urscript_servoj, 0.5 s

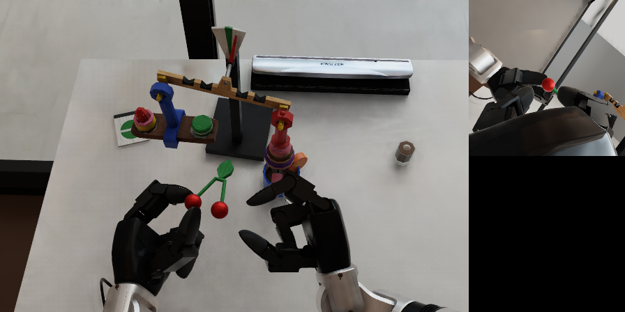R joints -25 -41 71 11 17 -50 -56, 242 -26 145, 10 97 24, 80 -22 56, 29, tips -13 59 126, -14 96 123, -48 37 56. L joints 7 23 -33 -19 -43 -7 30, 258 40 147, 37 -69 62, 93 31 -20, 18, tips 21 73 121, 24 98 126, 51 42 48. Camera -3 -26 708, 50 2 -87, -2 -100 -4
servoj([-0.4424, -0.7109, 1.2354, 0.1974, 0.2962, -0.8799, -0.9848]) # right
rq_move(177) # right
set_thumb([-0.013, 0.059, 0.126]) # right
set_index([-0.014, 0.096, 0.123]) # right
set_middle([-0.048, 0.037, 0.056]) # right
servoj([0.1149, 0.3970, -0.5722, -0.3376, -0.7522, -0.1236, 0.5287]) # left
rq_move(207) # left
set_thumb([0.021, 0.073, 0.121]) # left
set_index([0.024, 0.098, 0.126]) # left
set_middle([0.051, 0.042, 0.048]) # left

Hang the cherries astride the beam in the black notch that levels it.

servoj([-0.4680, -0.6371, 1.2307, 0.1435, 0.2644, -0.7593, -1.0380]) # right
rq_move(161) # right
set_thumb([-0.013, 0.060, 0.126]) # right
servoj([0.1149, 0.3972, -0.5722, -0.3363, -0.7522, -0.1236, 0.5287]) # left
rq_move(226) # left
set_index([0.025, 0.099, 0.126]) # left
set_middle([0.051, 0.043, 0.048]) # left
